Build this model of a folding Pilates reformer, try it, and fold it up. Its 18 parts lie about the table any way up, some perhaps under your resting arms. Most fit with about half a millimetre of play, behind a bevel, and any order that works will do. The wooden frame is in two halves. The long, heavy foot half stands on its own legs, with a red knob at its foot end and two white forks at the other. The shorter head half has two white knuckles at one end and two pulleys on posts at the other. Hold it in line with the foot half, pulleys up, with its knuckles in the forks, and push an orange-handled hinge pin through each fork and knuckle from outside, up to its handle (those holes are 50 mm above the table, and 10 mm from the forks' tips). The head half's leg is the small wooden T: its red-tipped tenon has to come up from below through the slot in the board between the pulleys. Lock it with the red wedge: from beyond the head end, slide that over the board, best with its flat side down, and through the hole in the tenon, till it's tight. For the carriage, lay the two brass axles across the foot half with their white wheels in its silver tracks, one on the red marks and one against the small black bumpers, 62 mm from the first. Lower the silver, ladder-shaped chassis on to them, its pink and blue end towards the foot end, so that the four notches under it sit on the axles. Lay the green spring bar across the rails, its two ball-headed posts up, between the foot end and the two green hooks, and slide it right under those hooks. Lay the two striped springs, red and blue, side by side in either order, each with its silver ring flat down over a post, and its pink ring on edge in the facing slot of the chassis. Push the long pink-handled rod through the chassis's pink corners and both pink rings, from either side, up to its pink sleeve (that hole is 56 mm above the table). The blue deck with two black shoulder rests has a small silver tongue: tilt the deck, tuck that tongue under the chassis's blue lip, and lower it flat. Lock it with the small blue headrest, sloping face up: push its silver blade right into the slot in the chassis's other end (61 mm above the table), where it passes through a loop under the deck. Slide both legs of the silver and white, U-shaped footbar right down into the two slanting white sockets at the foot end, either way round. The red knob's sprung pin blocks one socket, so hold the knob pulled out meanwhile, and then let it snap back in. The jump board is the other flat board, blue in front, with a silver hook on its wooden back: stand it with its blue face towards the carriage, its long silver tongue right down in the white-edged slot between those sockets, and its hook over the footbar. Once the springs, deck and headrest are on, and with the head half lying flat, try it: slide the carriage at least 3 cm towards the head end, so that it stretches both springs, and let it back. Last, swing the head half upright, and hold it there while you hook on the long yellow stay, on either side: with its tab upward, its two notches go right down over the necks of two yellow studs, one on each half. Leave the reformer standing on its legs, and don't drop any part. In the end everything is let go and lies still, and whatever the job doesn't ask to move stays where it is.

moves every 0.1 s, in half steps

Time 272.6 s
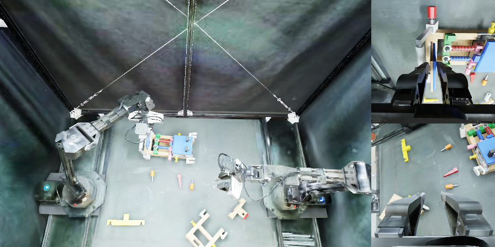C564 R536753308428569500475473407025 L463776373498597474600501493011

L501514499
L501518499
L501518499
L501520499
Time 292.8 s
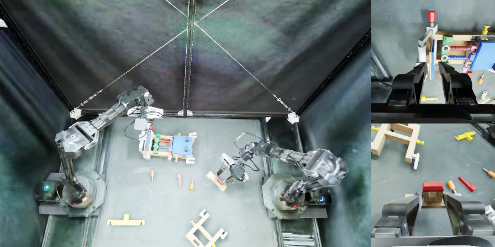C564 R544784318434556451571527435030 L463770376499597476600500493018

R486500565486542503490
R491504559486540500490
R497508559484542499490
R501510561483544500490
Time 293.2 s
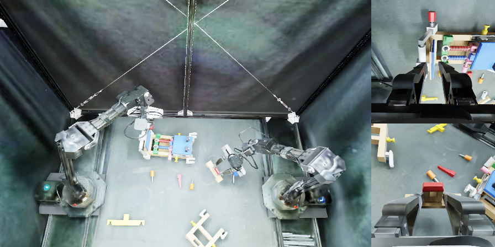C564 R542784330422552465552522418030 L463770376499597476600500493018

R503510562483542500490
R507510561483542500490
R510510564483542500490
R514512562482542499490
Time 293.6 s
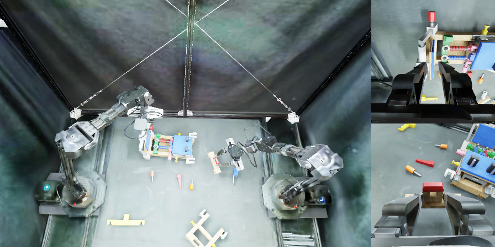C564 R543786341415549481529514405030 L463770376499597476600500493018

R517514562482542499490
R523516562483544500490
R524514561486542500490
R518510538489528500490
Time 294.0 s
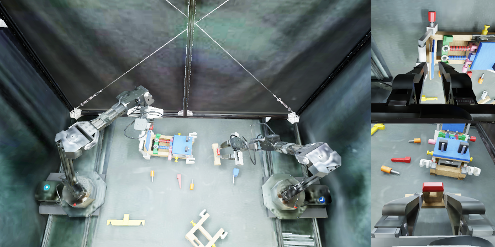C564 R546788353412548499505506400030 L463770376499597476600500493018

R516518527490520499490
R514524520492518500490
R514524520492516500490
R513522516494514500490
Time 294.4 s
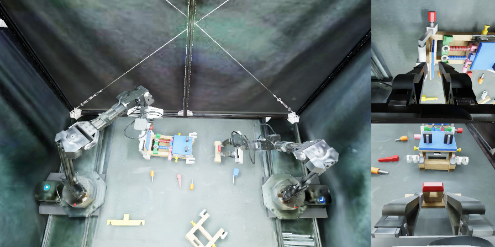C564 R548791358413548506494501400030 L463770376499597476600500493018

R510516507496508499490
R504514501
R503516497
R503516497
